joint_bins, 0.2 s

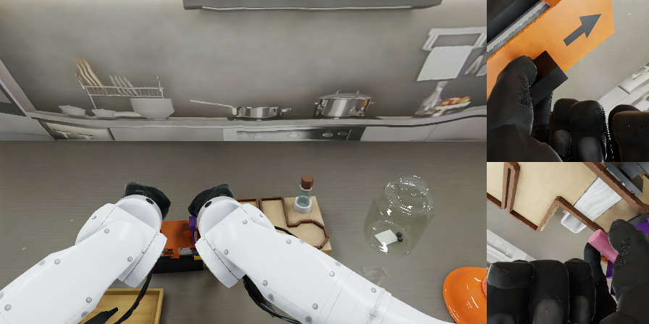R joints -54 -79 28 -80 -78 19 40, 507 57 94, -2 14 -99, -99 -11 0, 18, tips -16 -136 174, -19 -171 174, -13 -137 112, 2 -131 102, 13 -132 90. L joints 69 -60 -47 -99 90 18 -55, 500 170 97, 1 -1 -100, 99 14 1, 12, tips 7 135 181, 3 165 177, 2 139 117, 13 138 107, 27 128 86. Camera 73 -8 682, 73 0 -68, 1 -100 1

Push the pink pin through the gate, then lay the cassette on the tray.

127 130 129 127 129 127 127 60 128 128 128 128 128 128 128 128 128 128 128 128 128 128 128 128 128 128 128 128 128 128 0 128 128 128 128 128 128 128 128 128 128 128 128 128 128 128
